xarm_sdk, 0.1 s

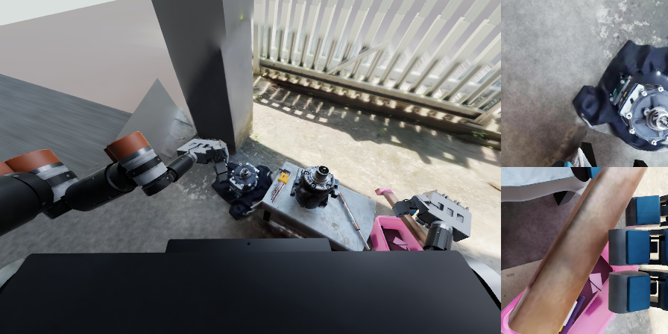R 378 -590 330, 1 9 -100, -14 99 9, 13, tips -103 -65 137, -98 -109 134, -56 -99 109, -31 -113 103. L 520 116 399, -32 -3 -95, 90 31 -31, 110, tips -103 46 145, -138 176 141, -109 192 140, -76 202 139. Base. Camera 129 -2 947, 61 -1 -79, -1 -100 0
right.set_servo_cartesian([377.6, -590.4, 329.5, 174.8, 1.4, -172.1])
right.set_gripper_position(75)
right.move_thumb(-102.8, -64.7, 136.6)
right.move_index(-97.5, -108.8, 134.1)
right.move_middle(-56.4, -99.0, 108.8)
right.move_ring(-30.9, -113.3, 103.0)
left.set_servo_cartesian([519.9, 115.8, 399.3, -161.6, -4.0, 107.8])
left.set_gripper_position(647)
left.move_thumb(-102.6, 45.7, 144.6)
left.move_index(-138.2, 176.4, 140.7)
left.move_middle(-109.0, 192.5, 139.6)
left.move_ring(-76.1, 201.9, 138.6)
base.move(0.0, 0.0, 0.0)

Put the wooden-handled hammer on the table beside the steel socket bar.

right.set_servo_cartesian([383.2, -580.2, 329.1, 174.6, 1.8, -171.3])
right.set_gripper_position(66)
right.move_thumb(-102.4, -64.4, 136.8)
right.move_index(-97.6, -108.9, 134.2)
right.move_middle(-56.4, -99.2, 108.9)
right.move_ring(-31.3, -113.9, 103.7)
left.set_servo_cartesian([519.9, 115.8, 399.5, -161.6, -4.1, 107.8])
left.set_gripper_position(659)
left.move_thumb(-102.4, 46.4, 144.3)
left.move_index(-138.1, 176.2, 140.7)
left.move_middle(-108.6, 191.8, 139.7)
